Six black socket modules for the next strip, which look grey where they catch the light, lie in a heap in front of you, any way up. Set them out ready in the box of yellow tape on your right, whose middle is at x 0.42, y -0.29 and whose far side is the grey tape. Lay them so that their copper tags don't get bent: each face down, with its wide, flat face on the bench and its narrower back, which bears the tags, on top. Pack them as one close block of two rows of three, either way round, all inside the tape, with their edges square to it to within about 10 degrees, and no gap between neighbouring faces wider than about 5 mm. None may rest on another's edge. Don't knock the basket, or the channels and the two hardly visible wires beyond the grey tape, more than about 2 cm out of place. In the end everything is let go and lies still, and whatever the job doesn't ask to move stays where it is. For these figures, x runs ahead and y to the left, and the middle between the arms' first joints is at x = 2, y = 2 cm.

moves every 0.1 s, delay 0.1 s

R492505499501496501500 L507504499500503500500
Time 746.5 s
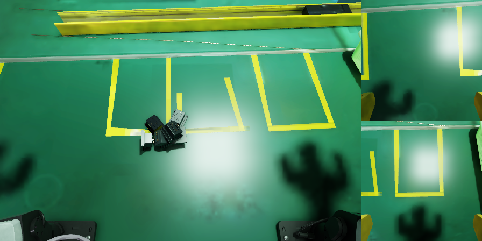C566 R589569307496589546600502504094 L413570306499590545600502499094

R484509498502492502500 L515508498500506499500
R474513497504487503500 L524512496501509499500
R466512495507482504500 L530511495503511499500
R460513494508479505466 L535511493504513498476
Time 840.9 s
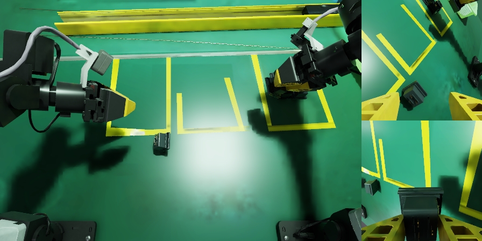C566 R559612319445583502583555508028 L471606304585550516549434443046

R532506493501501486490 L492511492486493502500
R534509491500501485490 L492511492486492502500
R536512489499501483490 L491512489483491503500
R540516488498501480490 L491514486480490504500
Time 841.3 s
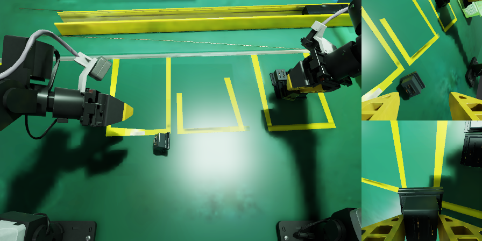C566 R568614319457590503590543507028 L470609301583554515554429454046

R541519485496502479490 L491514487480490504500
R538521486495502479490 L493514488479489504500
R537521488496502478490 L493515488479489504500
R532523492496502478490 L495515488479489504500
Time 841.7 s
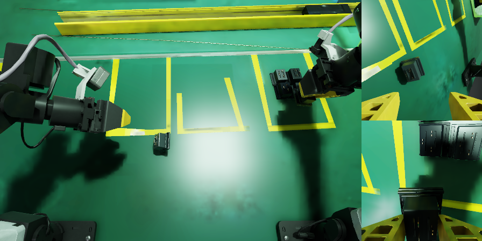C566 R579619317476597501597524505028 L468612297579560512560425472046

R527526493495503477490 L497515487479489504500
R518528497495502483490 L499515488478490504500
R510531498494502490490 L501515489478490504500
R504526495494502495490 L502512492483493502500
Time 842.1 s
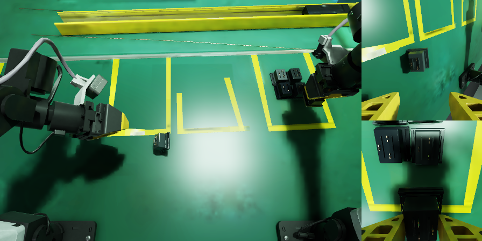C566 R587625319496600501600503504028 L466615294575565509566425494046

R501524494495502498490 L505513494484493502500
R499522496496501499490 L507516494483494503500
R498522496496501499490 L507516494484495503500
R498521493495501500490 L507515497488496502500
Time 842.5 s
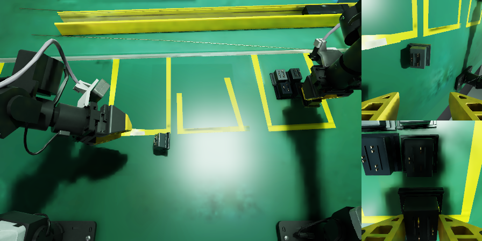C566 R588629321498600501600502503028 L468617292574567505567426506046

R498517492496501500490 L507513499492497501500
R498516493496501500490 L508514498493498500500
R498517493496501500490 L507516496493498501500
R498517493496501500490 L507516496493499501500
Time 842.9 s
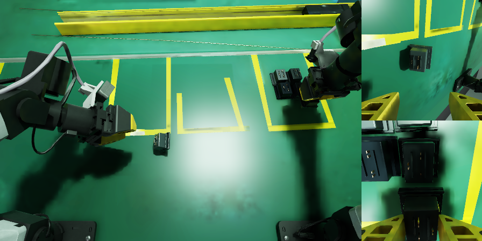C566 R588630321498600501600502503028 L470618293574567506567426507046

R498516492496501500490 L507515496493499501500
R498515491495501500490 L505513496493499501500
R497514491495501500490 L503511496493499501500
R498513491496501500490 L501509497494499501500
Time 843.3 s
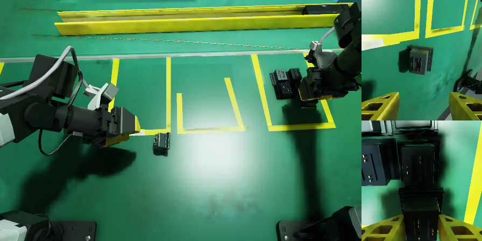C566 R588632322498600501600502503028 L471620293574567505567426508046

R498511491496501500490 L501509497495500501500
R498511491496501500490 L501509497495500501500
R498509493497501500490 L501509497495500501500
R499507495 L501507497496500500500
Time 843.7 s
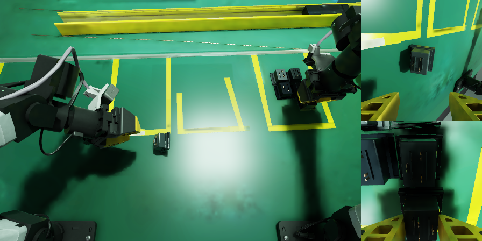C566 R588633320498600498600502503028 L471621293573568504567427510046

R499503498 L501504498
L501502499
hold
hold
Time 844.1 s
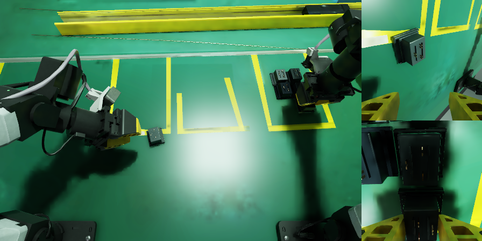C566 R587634320498600497600502502028 L471623292573568503568427512046

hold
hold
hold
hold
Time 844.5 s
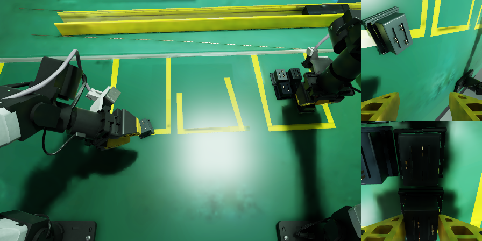C566 R587634319498600497600502502028 L471623292573568503568427512046

hold
R500502500499499499490
R500504500
R500504501
R501503501500499499490
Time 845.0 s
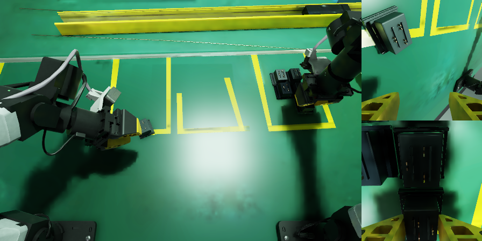C566 R587636320499600496600501503028 L472623292573568502567427512046

R501503501
R501503500499498499490
R500503500
R500502501
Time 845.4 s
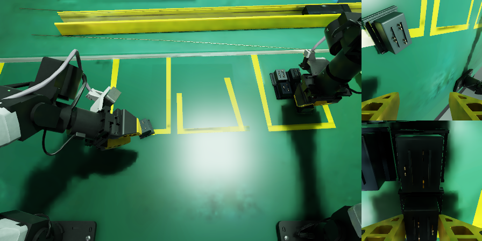C566 R587637320500600496600500503028 L472623292573568502567427512046

R500501502
R501500502
R501499503
R501499503
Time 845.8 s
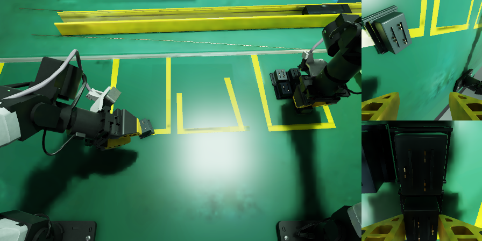C566 R587638319500600495600500503028 L472623292573568502567427512046

R501499503
R501499503
R501499503
R501499503
R501499503
R500499503
R500498503
R500499502
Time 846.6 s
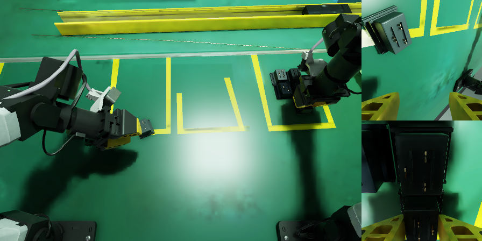C566 R587638320500600495600500504028 L472623292573568502567427512046

R500499502
R500499502
R500499502
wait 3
R500499500501500499514
R500499500501500499507
R500499500501500499505
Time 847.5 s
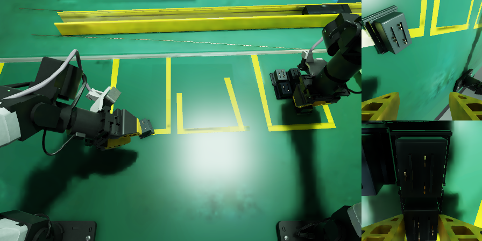C566 R587638320500600496600500504033 L472623292573568502567427512046

R500499497
R500499498
R500499498
R499499498
R499493498 L497498501500499501500
R500487498 L495497501500498501500
R500476499 L492496502500497501500
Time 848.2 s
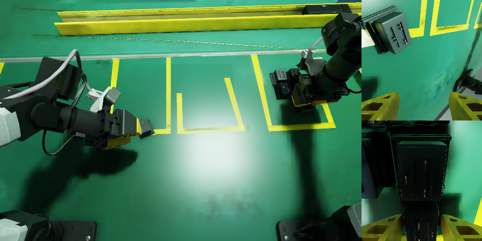C566 R587638320501600495600499505034 L472623292573568502567427512046

R501466503 L489495502500496501500
R492458506505499500500 L487492504502495501500
R483456506507497501500 L485490505503494500500
R471463502506496501500 L484489505503494500500
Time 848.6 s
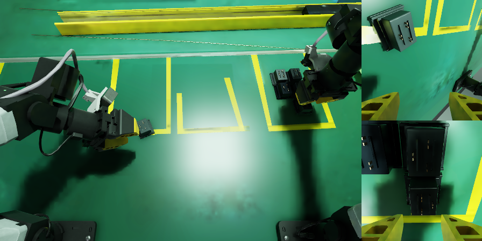C566 R586630319501600493600499506034 L470622292573568503567427515046

R465470500506497501500 L483491504503495501500
R472479500505499501500 L487493503503497501500
R471482499504500502500 L487491503504496501500
R467482497504500502500 L485490504504495501500
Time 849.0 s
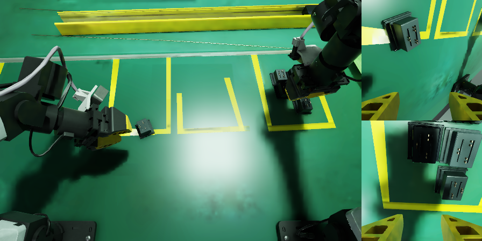C566 R576623318502600496599499513034 L466621293573568507566428518046

R472483498504501502500 L486490504503496501500
R469481498504501502519 L485491503503496501514
R466481498504501503519 L483490505504495501514
R472483499504501503509 L486489506505496501507
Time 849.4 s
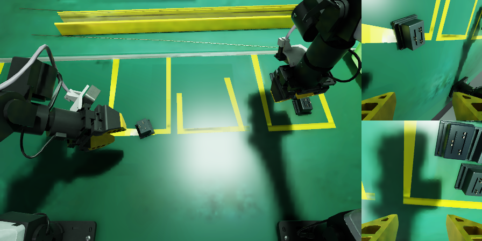C566 R564621316502600497598498517053 L462619293572569511566428522059

R469484498504501503500 L485488506505496501500
R465483497504501503500 L484488506504495501500
R470484498504502503500 L486488507505496501500
R468485497504502503500 L486486507506496501500
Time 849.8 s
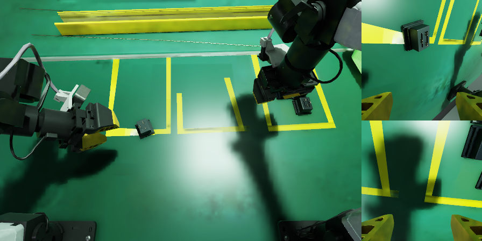C566 R555619315502600499598498521053 L459619293571569514565428525059

R465485496503502503500 L484485507505496501500
R471486497502502503500 L486485508506496501500
R468488497502501503500 L485483510507496501500
R465491496501501502500 L484481510507495501500
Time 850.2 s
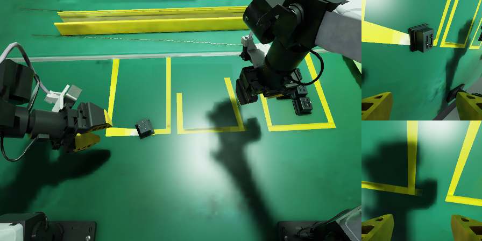C566 R544615313500600503597499523053 L455618293570569517564429529059

R471494497 L486482510507496501500
R468497496500501501500 L486482510507496501500
R466498496499501501500 L484482509506496501500
R472498497 L486483509506496501500
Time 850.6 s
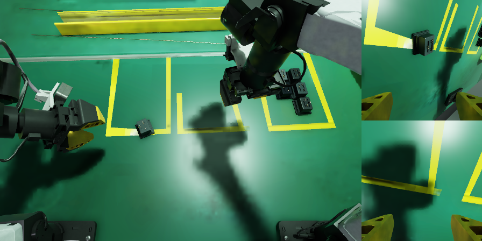C566 R534613311499600504597500525053 L451616294569570520563429531059

R469499497500501501500 L485482509507496501500
R466498497 L484482508507496501500
R472499497500501500500 L486482508507497501500
R470500497500501500500 L486482509507497501500
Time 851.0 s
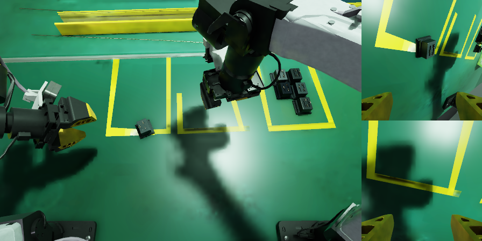C566 R521612309498600505596501529053 L447614295567570525561429534059

R467499497500501500500 L484481509507496501500
R472500498 L486482508506496501500
R470501497500501500500 L485482508506496502500
R467500498501501500500 L484482508506495502500
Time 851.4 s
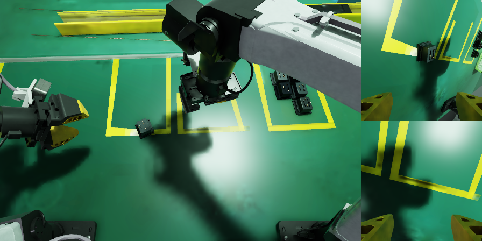C566 R512612307497600505595501531053 L443613296566570528560429535059

R472501499 L485483508507496502500
R470502497500500499500 L485482507506496502500
R468502497500500499500 L483482506506496502500
R473502499 L485483507506496502500
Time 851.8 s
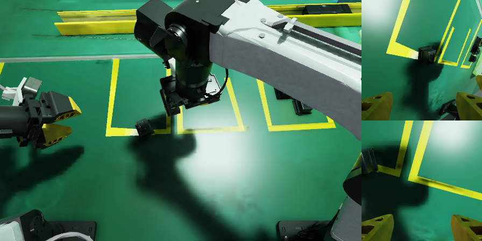C566 R500611306496600506594501533053 L439611297564570532558429538059

R471504497501500499500 L490485506506498502500
R469503498501500499500 L494487505505499501500
R465505498501499500500 L495487504505499501500
R465507497501499500500 L495487504505500501500
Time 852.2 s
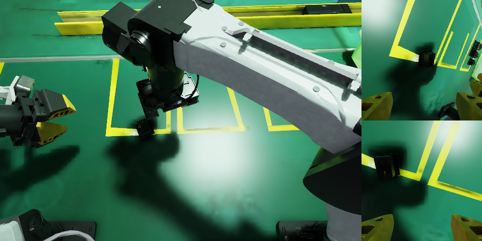C566 R491611304496600507593501536053 L438610298563570534558428538059

R470508498 L496487504505500501500
R474508499501500499500 L497490504505500501500
R484507501 L498494502503500501500
R487508502 L499497500
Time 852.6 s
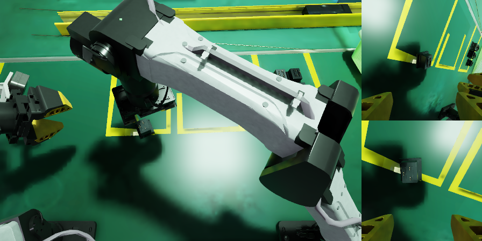C566 R480612302495600508592502539053 L437607298563569536559428536059

R488508502501500499500
R488509502
R493509500
R496511501
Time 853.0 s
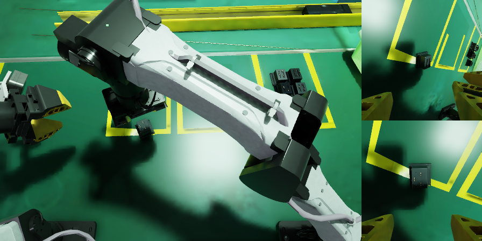C566 R476613302494599509591502541053 L437607298563569536559427536059

R498512502
R497514503500501498500
R497516502
R497519502500500498500
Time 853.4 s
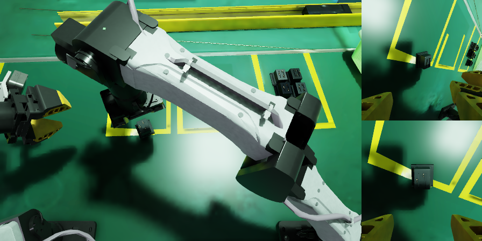C566 R475613302494599509591502541053 L437607298563569537559427535059

R497516502
R502513500499500497500
R502506500
R502506500
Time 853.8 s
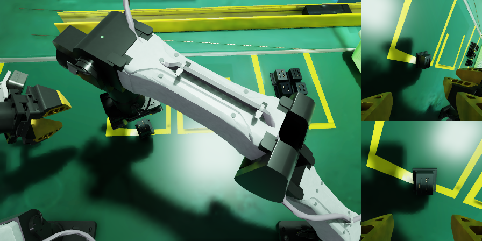C566 R474617303494599510591501541053 L437607298563569537559427535059

R502506500
R503506500
R502506500
R502504500
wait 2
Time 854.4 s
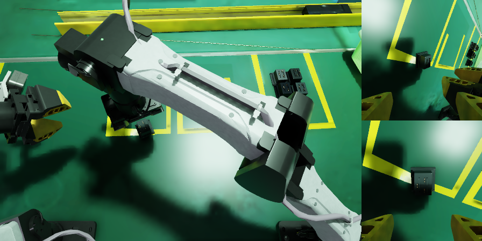C566 R475618302496599509591500541053 L437607298563569537559427535060

hold
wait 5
R499507501
R499515502
R501519501
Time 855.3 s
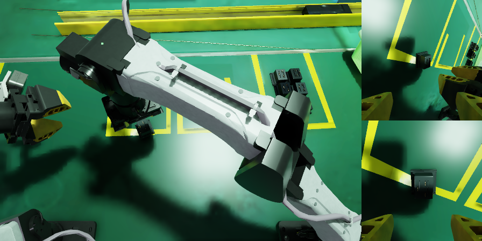C566 R474623303496600509591500541053 L437607298563569537559427535060

R502514502
R501507503
R500502503502501503500
R500494503502500503500
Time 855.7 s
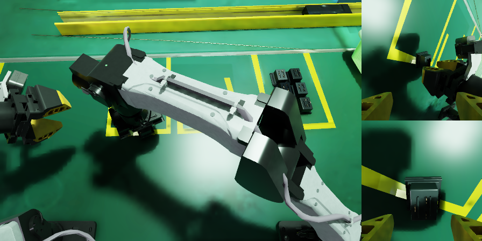C566 R474634303498600508591498541053 L437607298563569537559427535060

R500493503502500503500
R498493504502500503500
R499493504502500503500
R499494504
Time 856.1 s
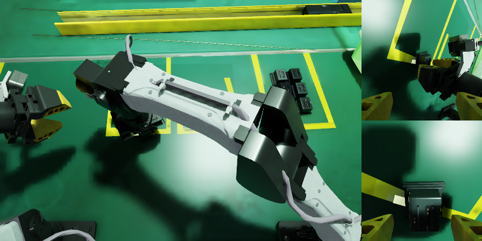C566 R474636303498600508591499541053 L437607298563569537559427535060

R500495503
R499494503
R499495503
R499496503
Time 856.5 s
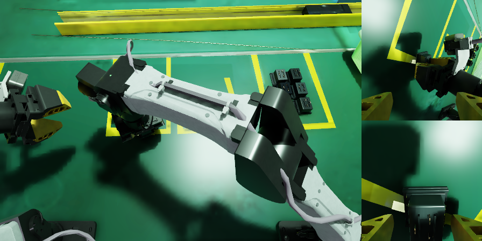C566 R474638303497600508591499541053 L437607298563569537559427535060

R500493503
R500491503
R500490503
R500490503
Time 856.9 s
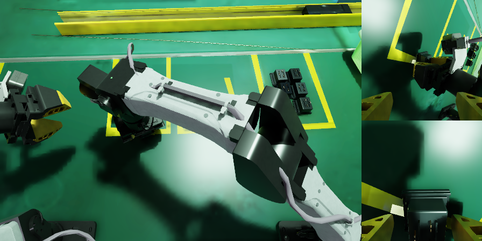C566 R474640303497600509591499541053 L437607298563569537559427536060

R500489503
R499488503
R499488503
R499489503
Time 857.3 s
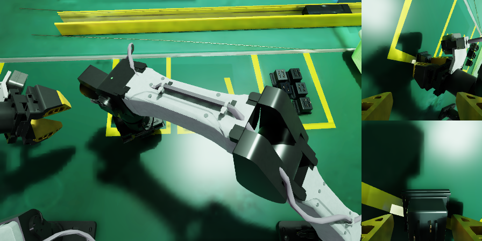C566 R474639303497600509591499541053 L437607298563569537559428536060

R500492503
R500496502
R501500502
R501500502
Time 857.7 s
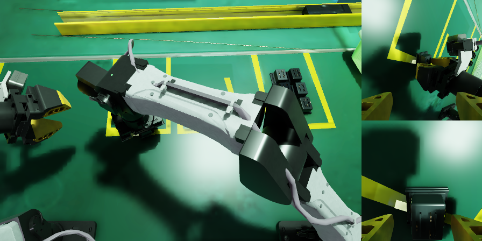C566 R473637303495599510591500542053 L437607298563569537559428536060

R501500502
hold
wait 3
R499500500500500500460
R499500500500500500460
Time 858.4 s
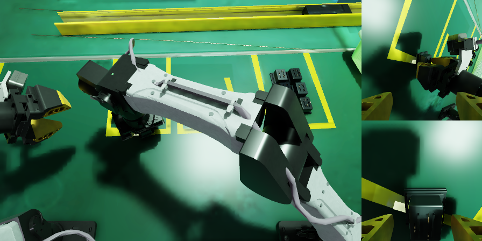C566 R474637304496599510591500541032 L437607298563569537559428536060

R499500500500500500469
R499500500500500500474
R499500500500500500474
R499500500500500500474
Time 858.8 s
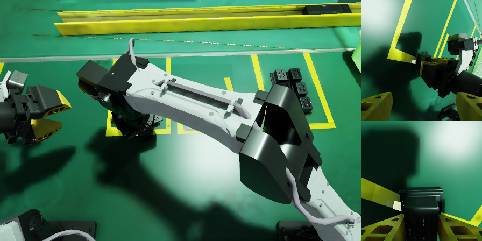C566 R474637304496599510591500541028 L437607298563569537559428536060

R499492499
R500484499
R503476500500502500490
R508473500500503500490
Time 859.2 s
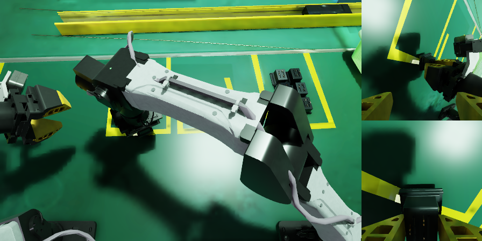C566 R474633304496599510591500541028 L437607298563569537559428536060

R518476501500504501490
R526477503501506502490
R536480503501507502490
R539486503500506501490
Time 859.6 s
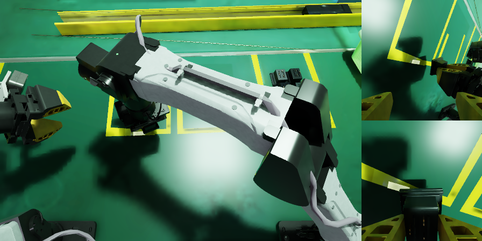C566 R481624304496599510593500538028 L437607298563569537559428536060

R543494501499506499490
R544498500499505499490
R531501498499503499490
R531500498499502499490
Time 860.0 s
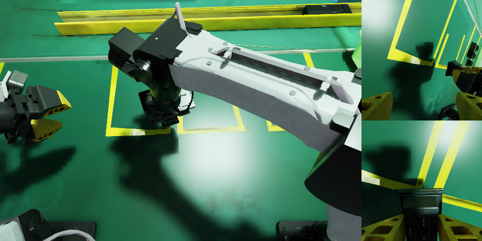C566 R495621306497599510595500531028 L437607298563569537559428536060

R535501498499502500490
R532502498
R534500500499502500490
R535502498499502500490
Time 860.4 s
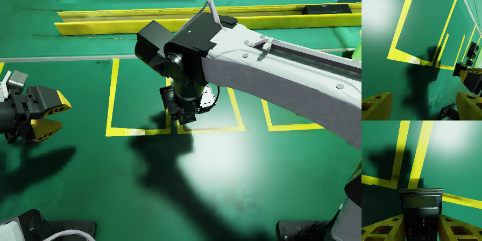C566 R503620307497599511596500528028 L437607298563569537559428536060

R530504496
R532503497498502500490
R535504497
R531505496498501500490
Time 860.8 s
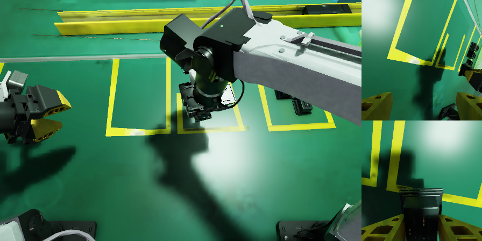C566 R516619308498599511597499524028 L437607298563569537559428536060

R532505497498501500490
R534506496498501500490
R529507496
R530506497498501501490
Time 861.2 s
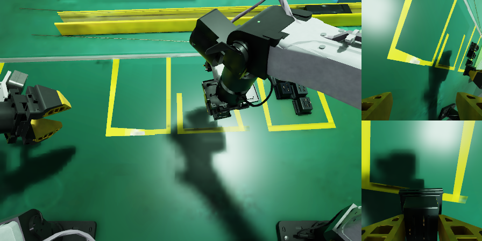C566 R527618309499599511598499520028 L437607298563569537559428536060

R533507497498501501490
R529508495497501501490
R530508496497501501490
R532509496497500501490
